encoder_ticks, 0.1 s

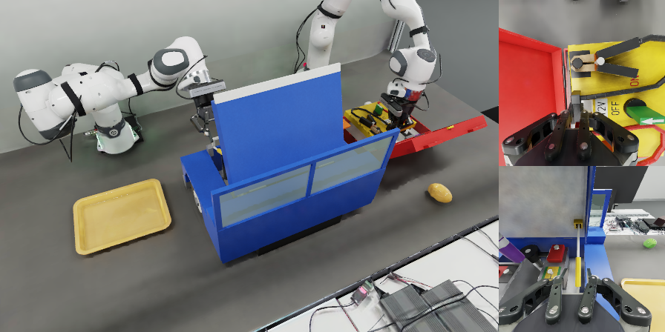R joints -43 76 108 -141 -116 81 96, 475 -193 306, 75 0 -66, 1 -100 0, 42. L joints 55 20 -47 -128 20 139 84, 532 592 115, -2 -4 -100, -100 1 2, 16. Camera 1335 -459 1077, -64 29 -71, 41 91 0
1561,2918,3272,443,731,2966,3142,42,2671,2277,1517,586,2277,3628,3009,16

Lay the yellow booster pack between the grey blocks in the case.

1561,2918,3272,443,731,2966,3142,42,2650,2265,1535,578,2294,3639,2979,0
